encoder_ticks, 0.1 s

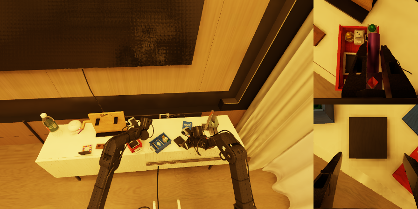R joints 14 111 -71 -15 7 -19, 488 -176 49, 54 34 -77, 54 -84 1, 76. L joints -33 123 -116 24 53 -42, 535 172 120, 61 40 -69, 55 -83 1, 16. Camera -51 62 965, 70 -5 -71, -6 -100 1
2209,3313,1236,1879,2125,1837,76,1676,3447,732,2320,2655,1569,16

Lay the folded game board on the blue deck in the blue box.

2209,3313,1236,1879,2125,1837,76,1674,3442,747,2311,2659,1567,0
